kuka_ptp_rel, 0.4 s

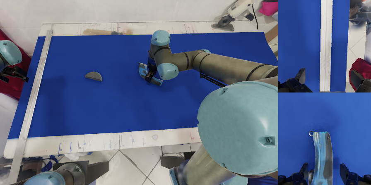R joints 98 -70 112 -133 -90 -46, 513 -117 42, 0 0 -100, -81 58 0, 63. L joints 104 -80 109 -119 -91 14, 469 573 134, 0 0 -100, 0 100 0, 88. Camera 92 22 760, 41 -7 -91, -8 -100 4

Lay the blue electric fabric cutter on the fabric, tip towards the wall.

R: PTP_REL {A1 0.00, A2 0.73, A3 0.33, A4 -1.07, A5 0.00, A6 0.00}
R: GRIP(63.2)
L: GRIP(87.1)
